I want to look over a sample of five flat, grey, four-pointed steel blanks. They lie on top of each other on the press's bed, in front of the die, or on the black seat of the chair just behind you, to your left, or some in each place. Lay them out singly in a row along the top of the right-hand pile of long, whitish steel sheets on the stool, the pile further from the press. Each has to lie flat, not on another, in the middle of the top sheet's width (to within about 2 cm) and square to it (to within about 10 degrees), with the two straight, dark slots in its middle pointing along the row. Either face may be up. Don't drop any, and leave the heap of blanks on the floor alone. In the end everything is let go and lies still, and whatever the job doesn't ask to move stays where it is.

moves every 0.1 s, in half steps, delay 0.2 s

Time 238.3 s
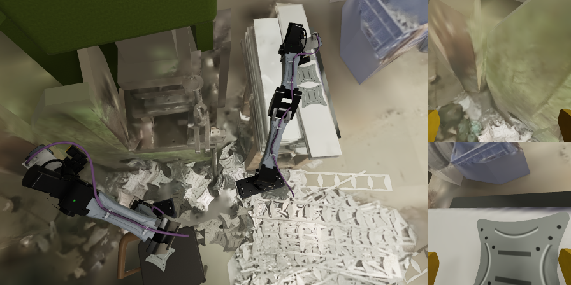C572 R612731445568554550528543414093 L371684296437551559569502572093

R428394382442484476500
R399408364426476473500
R381440348415468475500
R384462342409464474500
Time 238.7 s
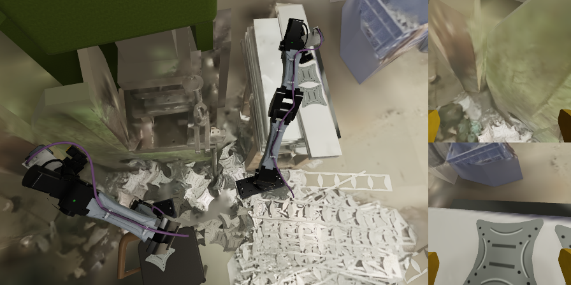C572 R607719437570555545534531411093 L371684296437551559569502572093

R397480331407462475500
R406484324407460473500
R411482321409454474500
R411478321413450475500
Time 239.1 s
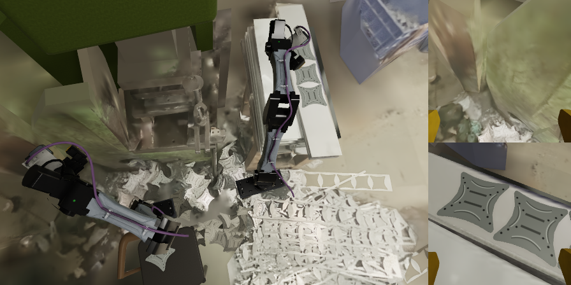C572 R587713418568564537552493415093 L371684296437551559569502572093

R411476319417444477500
R414478318419442478500
R416484316421438478500
R418488317424434481500
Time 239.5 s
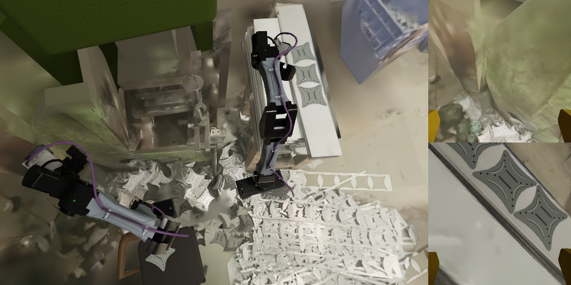C572 R571711396565570530570461440093 L371684296437551559569502572093

R421494315430430484500
R422498315433428489500
R422504315440424492500
R424512316446422495500
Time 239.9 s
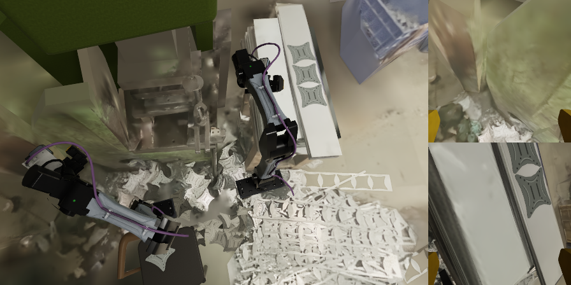C572 R555708374560574531580443480093 L371684296437551559569502572093

R430522319451420498500
R439526325455420501500
R445536334458420504500
R450544339460420504500
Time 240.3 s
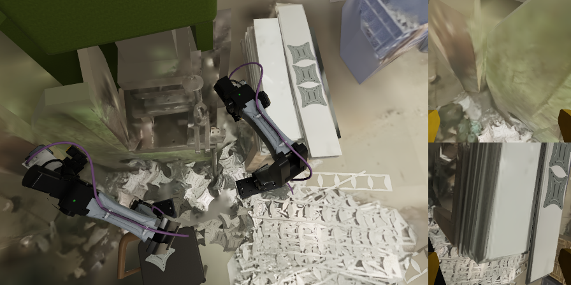C572 R538708351544580541579444524093 L371684296437551559569502572093

R455552344462420505500
R461558349463420503500
R464564352462420498500
R466570355462422497500
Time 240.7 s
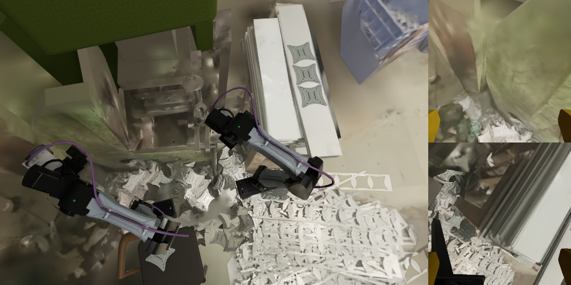C572 R525712330518587546562454563093 L371684296437551559569502572093

R463576356463422491500
R461580358465424489500
R455584355472422488500
R450590353476420485500
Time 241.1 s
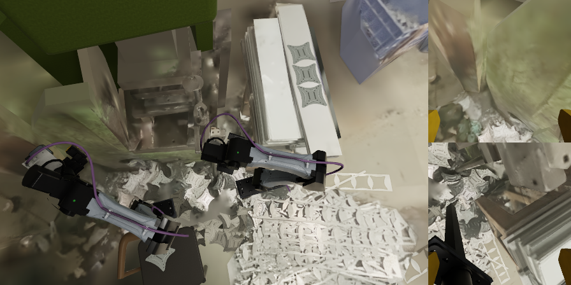C572 R515721309500593536527465590093 L371684296437551559569502572093

R448600351487418483500
R448606351495418485500
R452614354500420488500
R457616359506424491500
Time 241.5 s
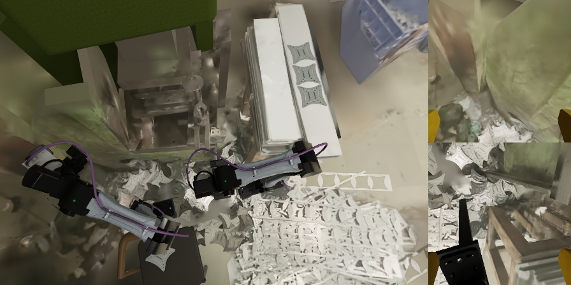C572 R503733285491596527482472594093 L371684296437551559569502572093

R461620366507430495500
R466620371509434498500
R465620381508442500500
R459616386508450502500
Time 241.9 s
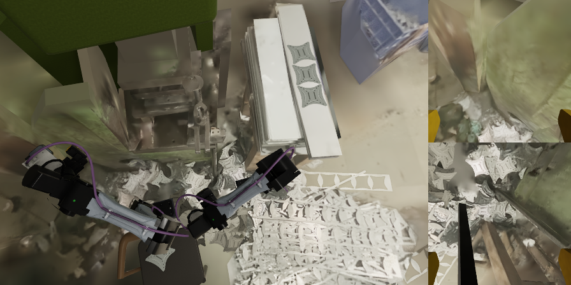C572 R495752260486596524444472578093 L371684296437551559569502572093

R441606386503458505500
R427598384500464510500
R415596393501470515500
R412596401503474517500
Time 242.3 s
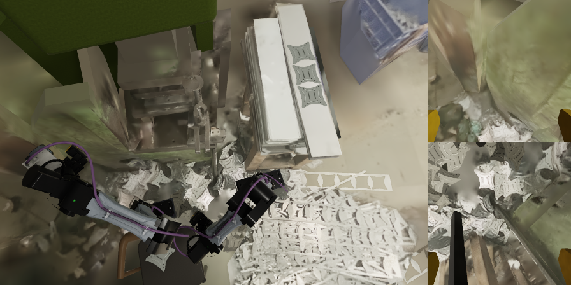C572 R488773241482595524426471560093 L371684296437551559569502572093

R408600410506476522500
R405600414509478526500
R409606413506478530500
R414610410504478529500
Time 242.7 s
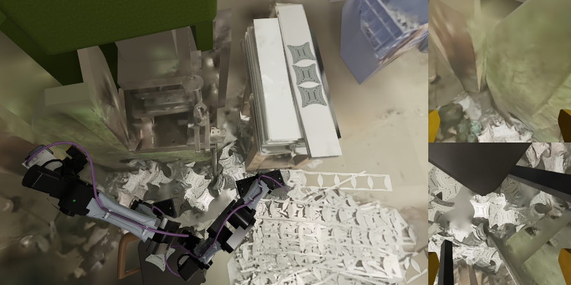C572 R473790224471593520422464552093 L371684296437551559569502572093

R423618405490478520500
R426624400477478512500
R423606413456480495500
R419590423438480482500
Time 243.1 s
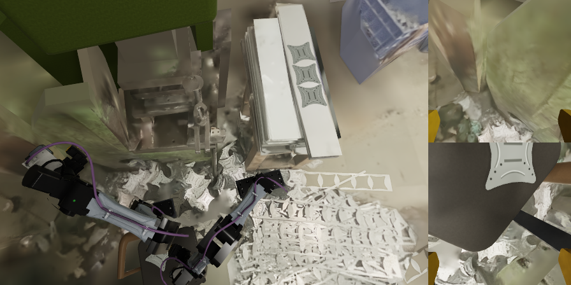C572 R458810208457589514423455546093 L371684296437551559569502572093

R405550453426480473500
R394520471418480471500
R403508495425482477500
R415510506434482483500
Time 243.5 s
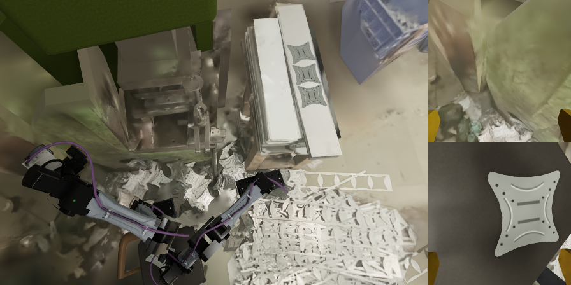C572 R442824199460591486419472552093 L371684296437551559569502572093

R456532506452482486500
R487550502467484489500
R516560491480484490500
R525560487485484491500
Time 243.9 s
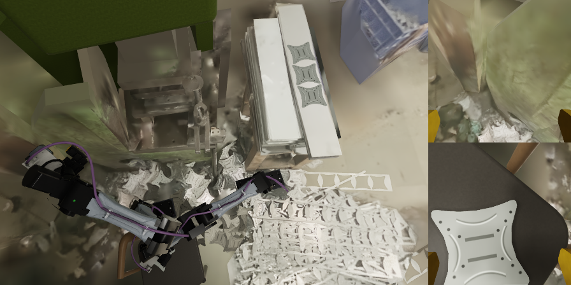C572 R422825205462584461420491559093 L371684296437551559569502572093

R521538486489488494500
R516518489491490496500
R515504487493490496500
R511500488493492496500
